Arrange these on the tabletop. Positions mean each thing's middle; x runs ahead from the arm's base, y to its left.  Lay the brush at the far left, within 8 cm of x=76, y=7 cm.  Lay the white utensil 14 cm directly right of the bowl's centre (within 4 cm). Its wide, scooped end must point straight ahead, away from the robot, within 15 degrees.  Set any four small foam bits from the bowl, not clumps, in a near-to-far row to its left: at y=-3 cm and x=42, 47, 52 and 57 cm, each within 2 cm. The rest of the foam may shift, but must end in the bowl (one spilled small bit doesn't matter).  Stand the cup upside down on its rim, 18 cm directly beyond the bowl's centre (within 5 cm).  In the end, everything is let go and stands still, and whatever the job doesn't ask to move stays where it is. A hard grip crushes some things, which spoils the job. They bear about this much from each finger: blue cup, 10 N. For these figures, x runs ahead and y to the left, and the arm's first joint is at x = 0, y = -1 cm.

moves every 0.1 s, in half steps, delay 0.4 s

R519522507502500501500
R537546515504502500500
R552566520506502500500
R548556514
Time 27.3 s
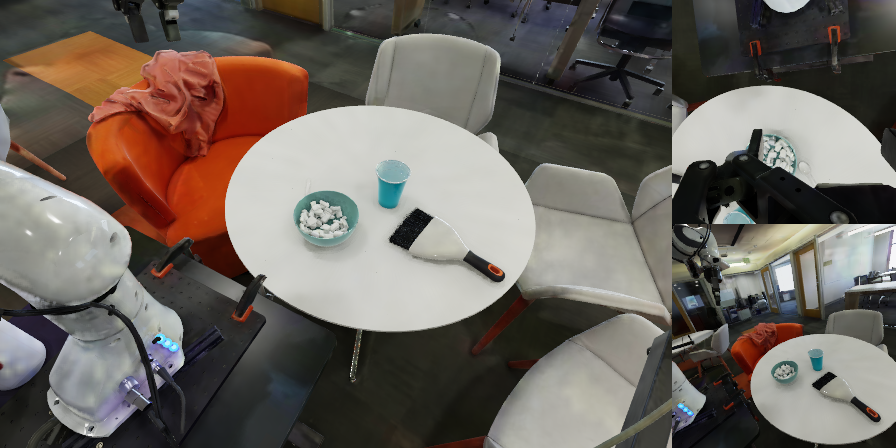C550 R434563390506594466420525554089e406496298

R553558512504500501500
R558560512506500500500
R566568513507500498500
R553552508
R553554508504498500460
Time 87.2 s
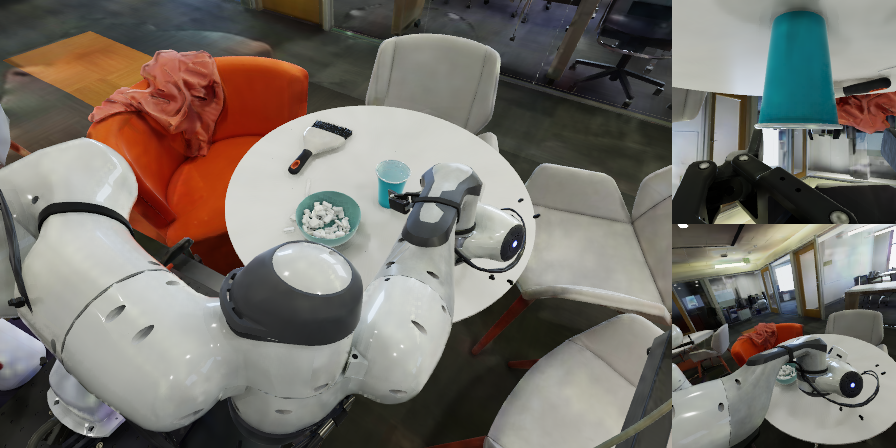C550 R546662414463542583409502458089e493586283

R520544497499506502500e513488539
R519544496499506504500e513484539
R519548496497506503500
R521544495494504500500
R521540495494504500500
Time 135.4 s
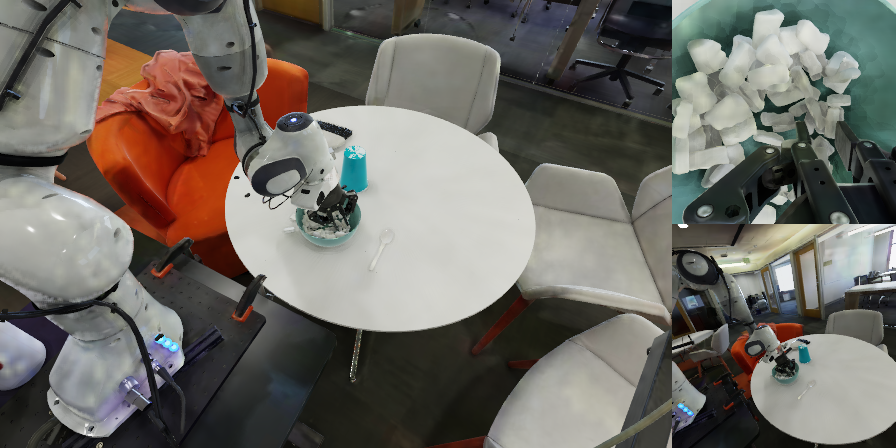C550 R508684403526596508591472531026e448529371

R505514504
R502510501
R498506499
R498506499
R498506499
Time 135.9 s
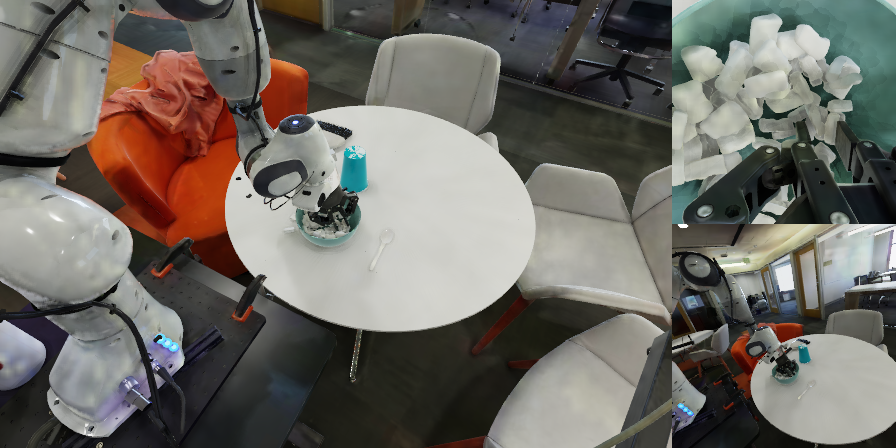C550 R508686404526596509591472530026e449530372

R498506499
R498506499
R498506499
R498506499
R498506499
R498506499
R498506499
R498506499497500501474
R498506499497500501475
R496506499497500501478
R496504499497498501488
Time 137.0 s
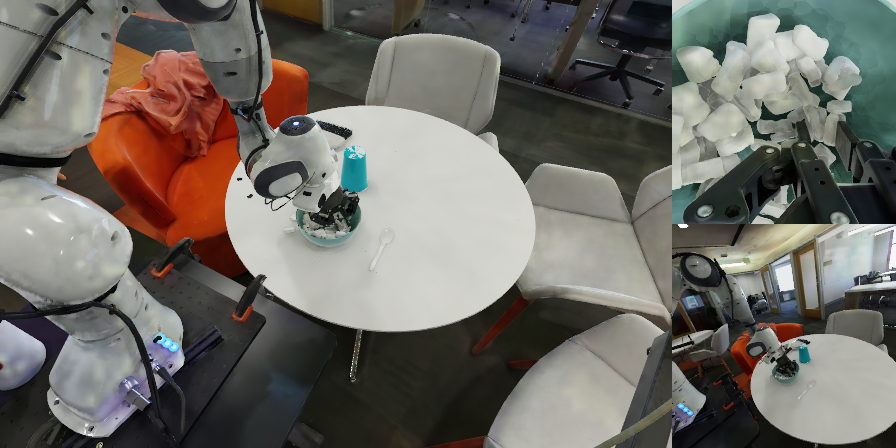C550 R509686404527596509591472530026e450531372

R494504498497498501488
R494504498497498501488
R494504498
R494502498
R494502498
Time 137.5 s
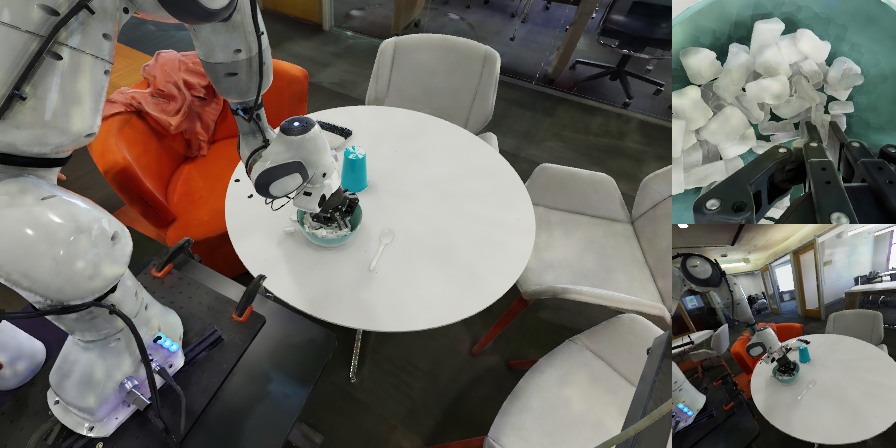C550 R509687404527596509591472529012e450531372

R494502498
R494502498
R494502498
R494504498
R494504498
R494502498
R494502498
R494502498
R494502498
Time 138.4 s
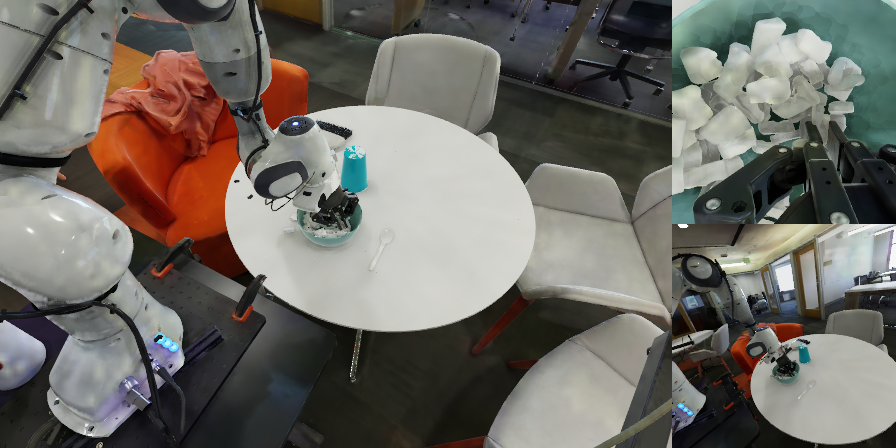C550 R509687404527596508591472530012e448531373

R494502498
R494502498
R494502498
R494502498
R494502498
R485486490
R474468484
R471450482
R468432479
R473402481500496506490
R480378486498490510490
R475362516497480518490
R464358542495472524490
R453388565496472522490
R451422577497474518490
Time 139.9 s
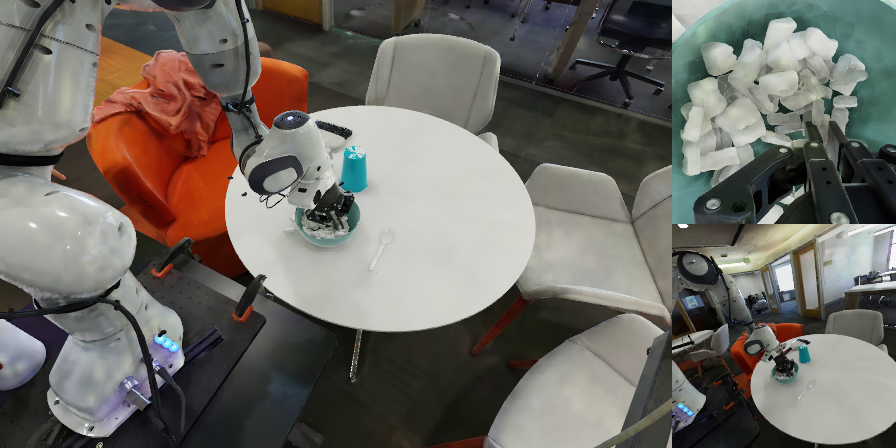C550 R506681403526597505591474533012e442526371

R454454581498478516490
R461474579497482514490
R469482580495482513490
R474486584496484511490
R474504582496484511490
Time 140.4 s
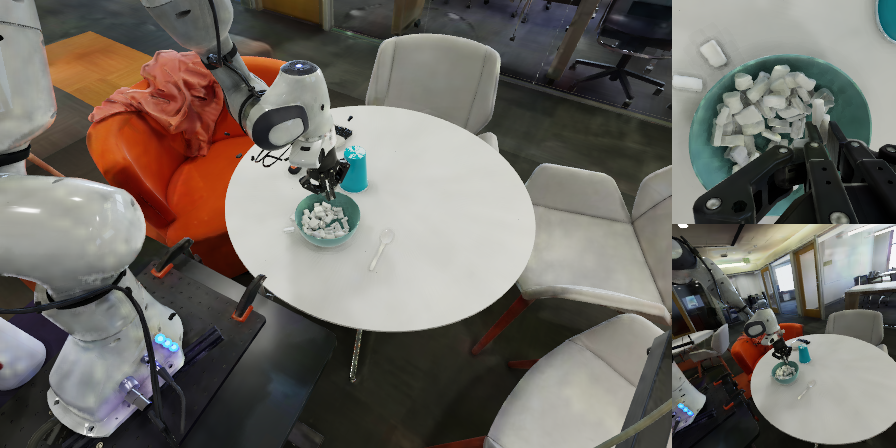C550 R498665415512599504587487548012e431517367

R472522582496484511490e518536531
R478530569494486510490
R492550548497492507490
R505562530
R512562518
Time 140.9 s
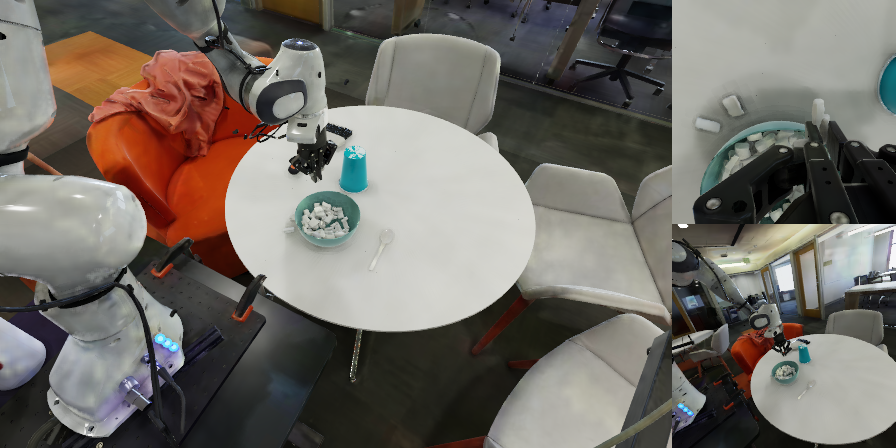C550 R489665430503600501581497559012e429520370

R516558515
R519546518507502498490
R517534522509502499490
R515520521509502499490
R515512523511502500490
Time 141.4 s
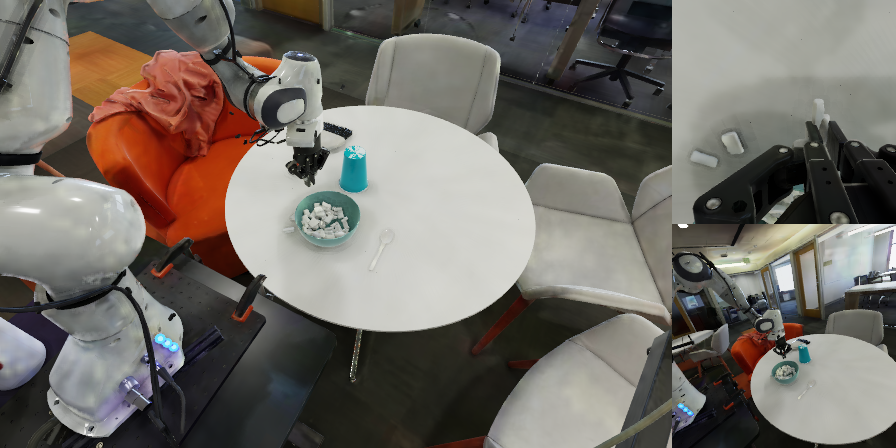C550 R485678434500600496578503562011e431528377

R515508521511502500490
R515504521511502500490
R515502517511500500490
R513502516511500500490
R513502516511500500490
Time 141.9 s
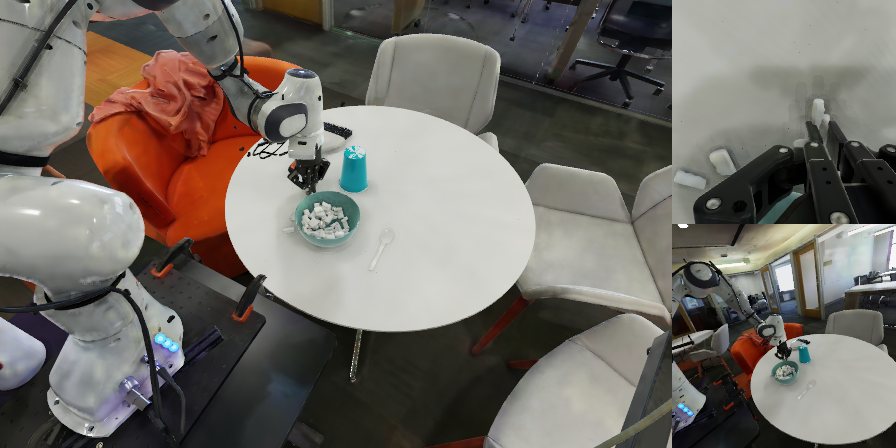C550 R485686434500600495578503562011e432534381

R513496516511500500490
R514490514511500500490
R512490513511500500490
R512490513511500500490
R512490513511500500490
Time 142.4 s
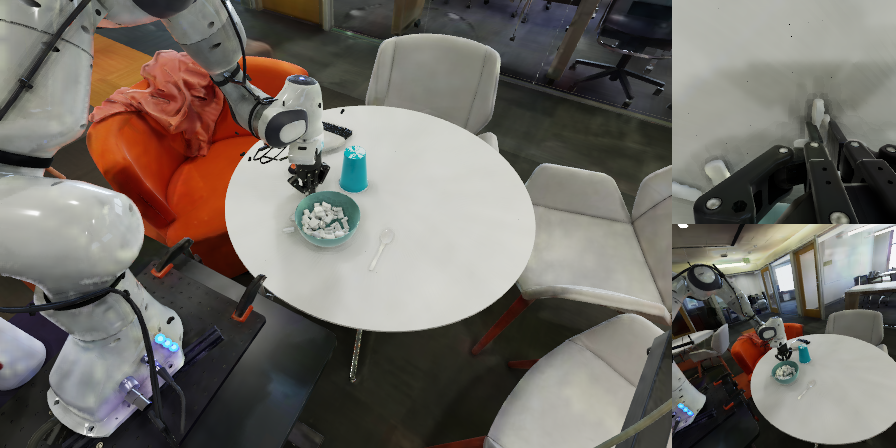C550 R485689434500600495579503562011e433536382

R512490513511500500521
R512490513511500500521
R512490513509500499520
R510490508507500498510
R506488507
R503490503
R497490501
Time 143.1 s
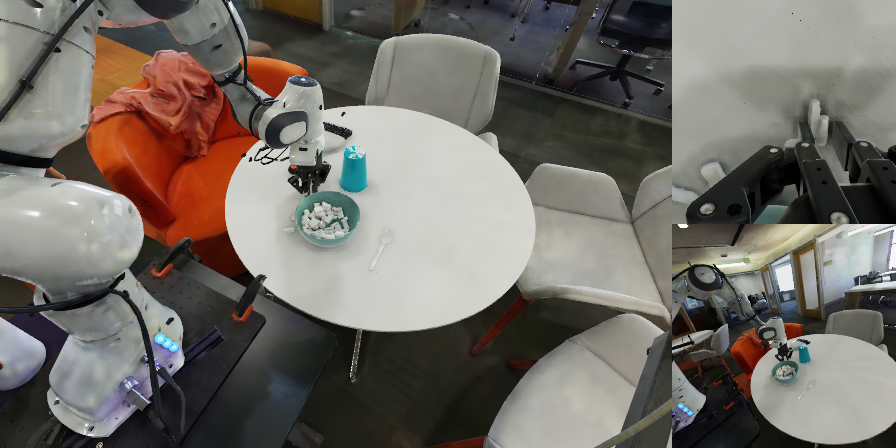C550 R486689435500600497579502562031e434537381

R496490500
R496490499
R496492499
R497494497
R496496494
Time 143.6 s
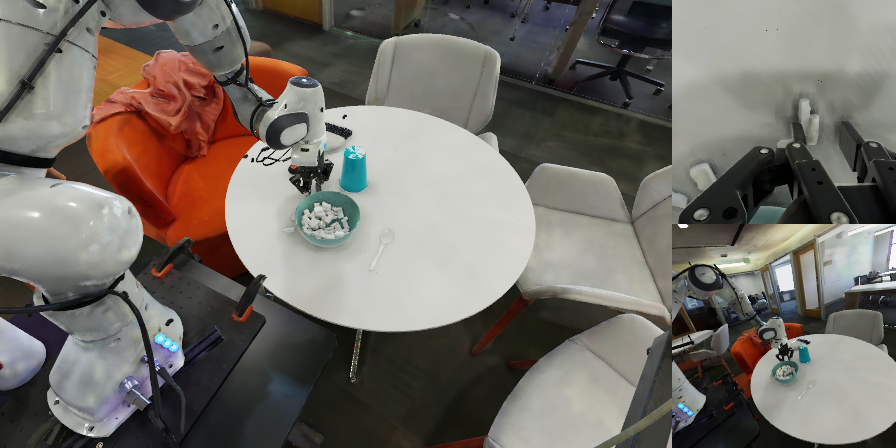C550 R487689436501600500579500562032e435536381

R497498492
R496500494
R497500497
hold
hold
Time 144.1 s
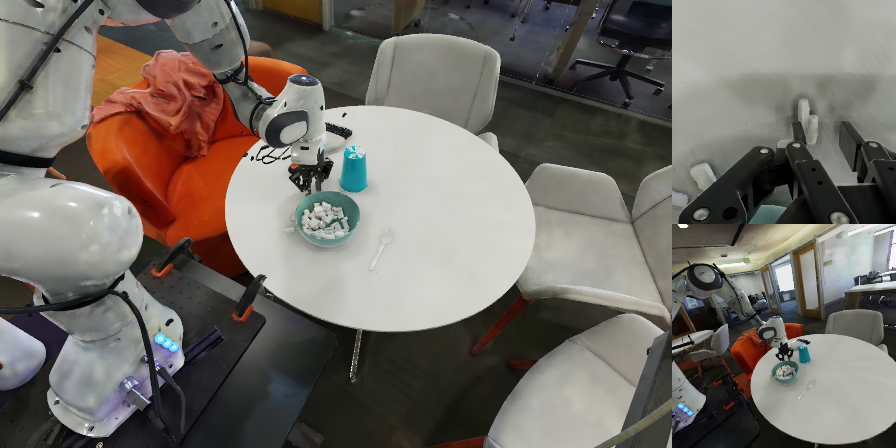C550 R487688436501600500579499562032e435536381

hold
R494504504
R490508509
R485510511
R480512514
R480510514
R482510514
R484510513
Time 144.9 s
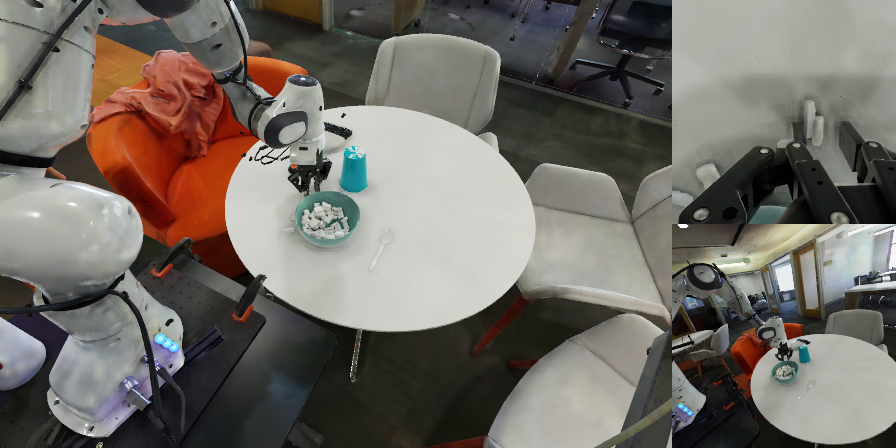C550 R486688436500600500578500562032e434535381

R486510514
R486512514
R486512514
R491512512
R497512507
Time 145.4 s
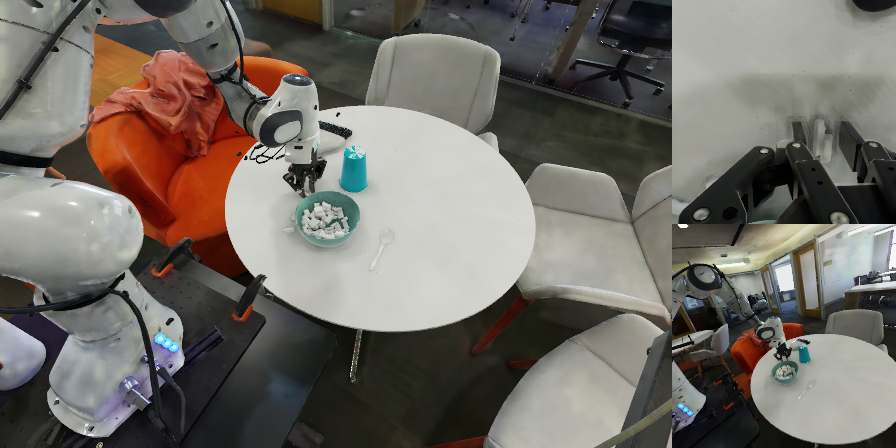C550 R482688438499600500577501563032e433536381

R502512505
R502512505
R502512505
R503512503
R505512504499504497468
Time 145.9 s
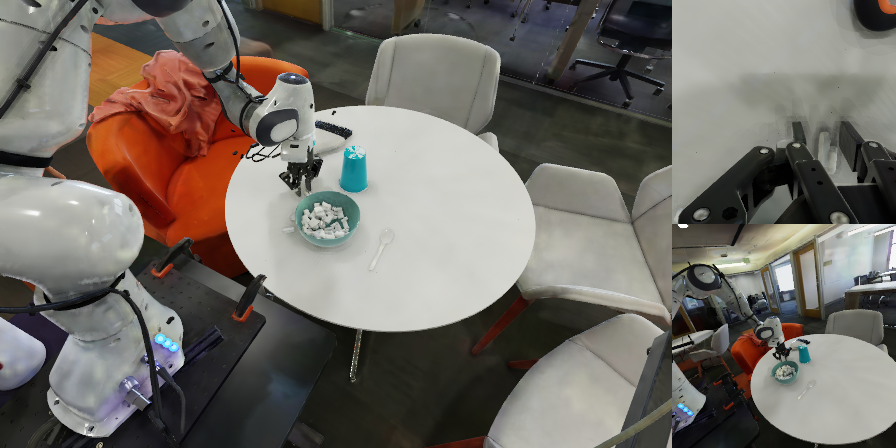C550 R480688439499600500577501564032e432536381

R505510504499502497468
R507508505499500497472
R509506505499500497483
R509502505501500498493
R505502504501500498495
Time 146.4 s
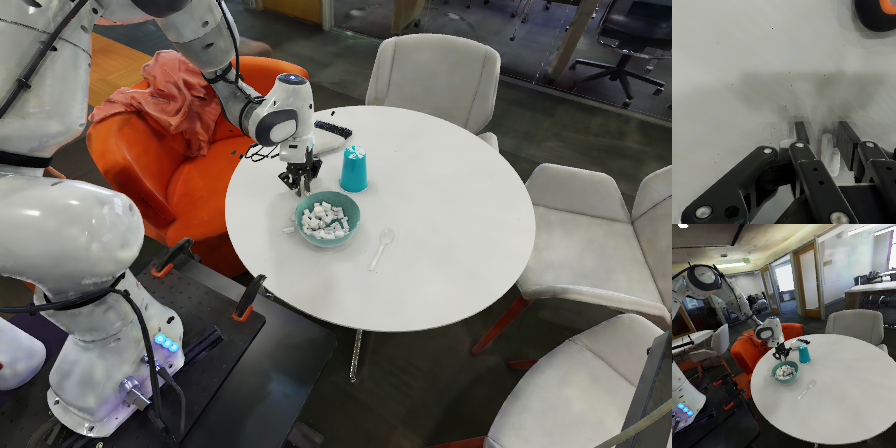C550 R479689439499600500579501562018e432536382

R504502501500500500495
R503502499500500500495
hold
hold
hold
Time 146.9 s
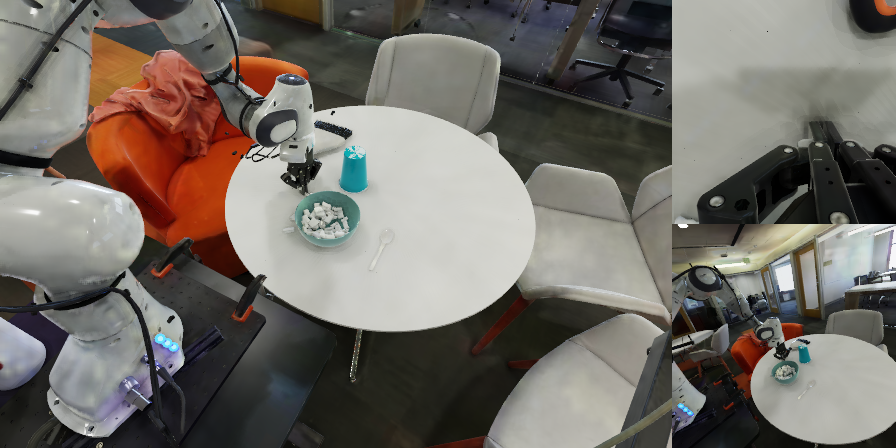C550 R480690440500600500579500562006e431537382

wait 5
R498482493
R496464488
R496456473
R493450458
R484458447
R481464445
R480470447
R480472462503496503495
R482480476503496503495
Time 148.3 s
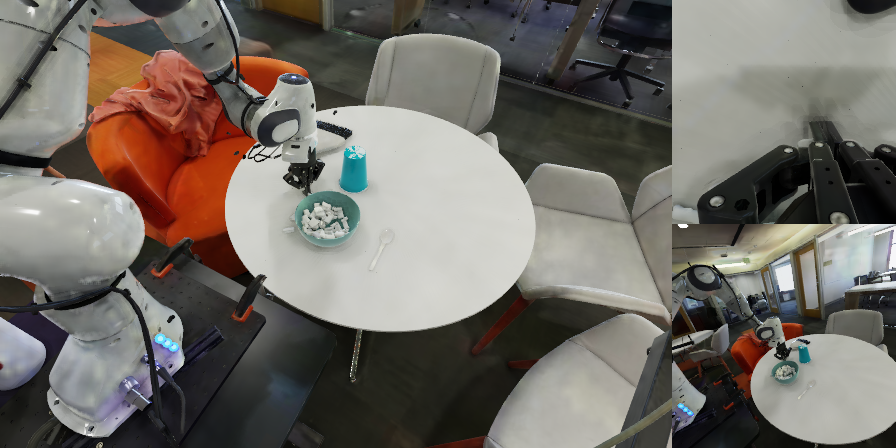C550 R482688436501600499580500560006e431536381

R483484489503496503495
R483488495505496504495
R482492497505496504495
R483498495505496504495
R483502493503496503495
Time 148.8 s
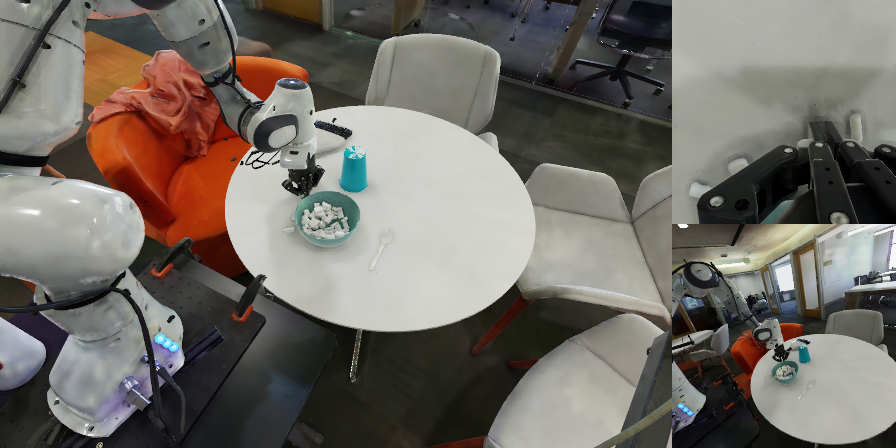C550 R482688430502600497580500560006e431533380

R483500493504496501495
R483496493504496501495
R484492496504496501495
R484492496504496501495
R484492496504496501514
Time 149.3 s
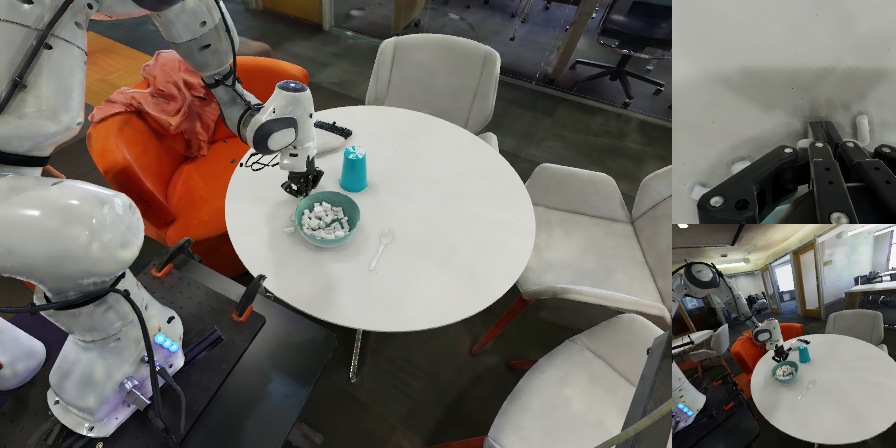C550 R481690429501600498580500560006e432534380

R484492496503496503512
R484492496503496503511
R484492496503496503500
R484492496
R484492496
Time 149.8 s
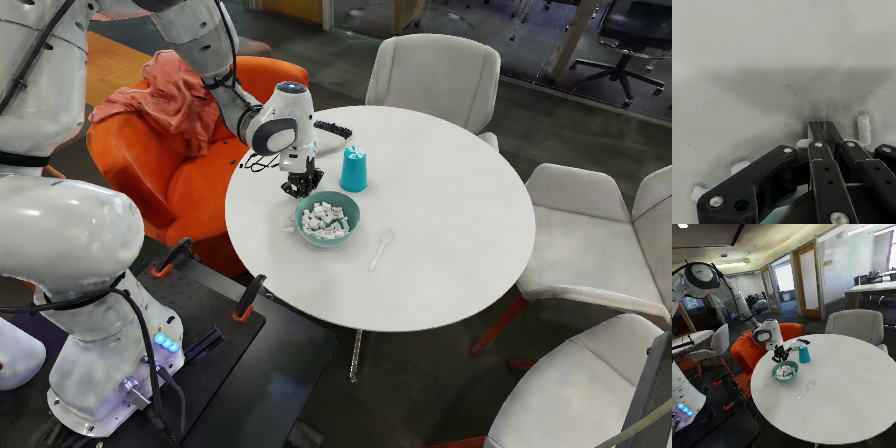C550 R481690430501600498580500560017e432534380

R487492495
R491492496
R496492499
R502492501
R506494502
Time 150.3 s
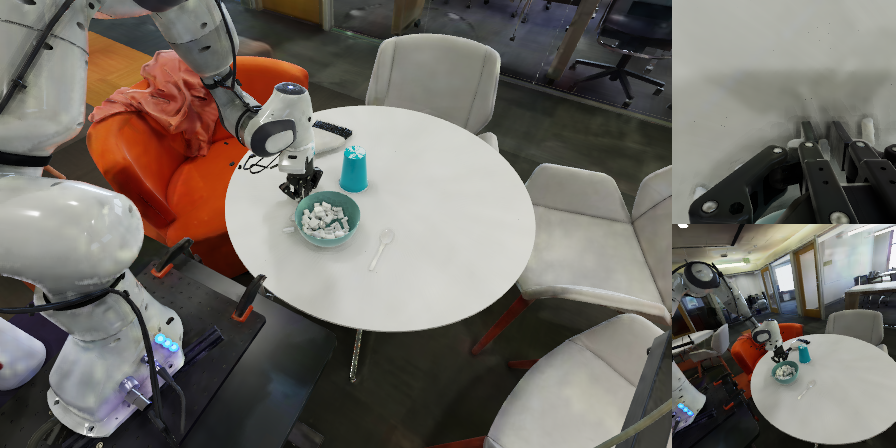C550 R480690429500600499579500562018e433533380

R506494502
R506496502
hold
hold
hold
